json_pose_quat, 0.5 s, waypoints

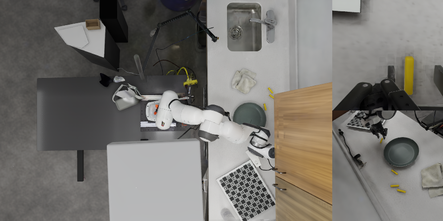R 645 -282 32, -2 -2 -100, -57 82 -1, 50. Camera -26 -46 2010, 1 2 -100, 100 -1 1
{"arm": {"position": [0.645, -0.282, 0.032], "rotation": [0.012, 0.298, -0.954, 0.009], "gripper": 0.050}}

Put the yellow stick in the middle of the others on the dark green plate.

{"arm": {"position": [0.656, -0.280, 0.024], "rotation": [0.002, 0.306, -0.952, -0.001]}}
